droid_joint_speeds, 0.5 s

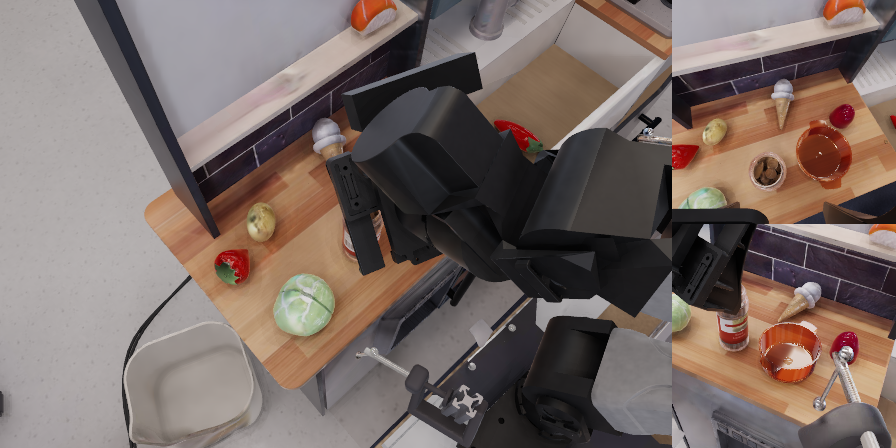R joints 20 48 36 -41 26 28, 213 19 227, 66 -22 -72, -29 -96 2, 74. Camera 79 217 679, 34 -30 -89, -65 -76 1

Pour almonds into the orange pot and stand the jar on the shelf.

[0.18, 0.08, -0.05, 0.01, 0.04, 0.05, 0.00]
